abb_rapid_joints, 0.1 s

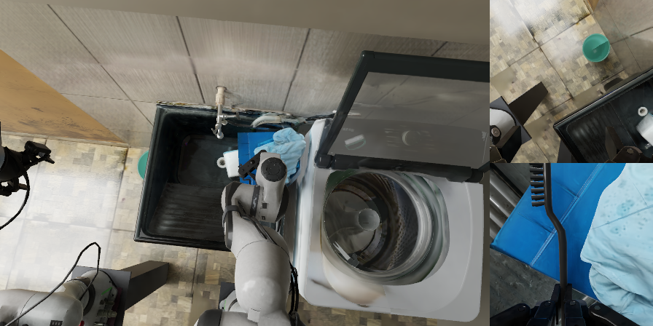R joints -1 0 -3 -147 0 147 -51, 447 -321 610, 1 0 -100, 72 -69 1, 7. L joints -2 -33 2 -126 1 93 -58, 370 303 946, 0 0 -100, 85 -53 0, 88. Camera 282 -260 1749, 22 2 -98, 11 -99 0
T_ROB_R: MoveAbsJ [-1.4,0.2,-2.5,-147.1,-0.3,147.2,-50.8], vmax, fine, tool0;
T_ROB_R: g_MoveTo 7.2;
T_ROB_L: MoveAbsJ [-1.5,-33.3,2.3,-126.0,1.1,92.6,-58.2], vmax, fine, tool0;
T_ROB_L: g_MoveTo 87.5;

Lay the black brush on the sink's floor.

T_ROB_R: MoveAbsJ [-1.3,-9.8,-2.5,-150.5,-1.0,140.2,-50.4], vmax, fine, tool0;
T_ROB_R: g_MoveTo 0.1;
T_ROB_L: g_MoveTo 88.0;
